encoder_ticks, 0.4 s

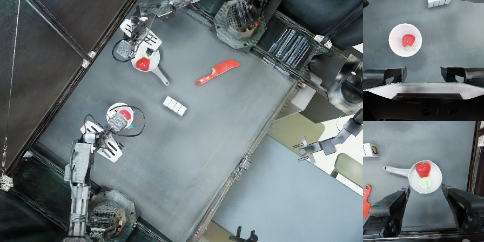R joints -42 4 10 13 63 -45, 244 -132 153, -2 27 -96, 100 -1 -2, 60. L joints 31 -19 20 -9 76 41, 132 198 226, -3 -24 -97, -99 17 -1, 59. Camera -99 117 1417, 5 -9 -99, -83 -55 0
1573,2099,2167,2194,2768,1535,60,2399,1832,2274,1951,2913,2515,59

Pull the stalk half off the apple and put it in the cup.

1573,2096,2167,2194,2767,1535,61,2401,1826,2284,1944,2909,2517,60
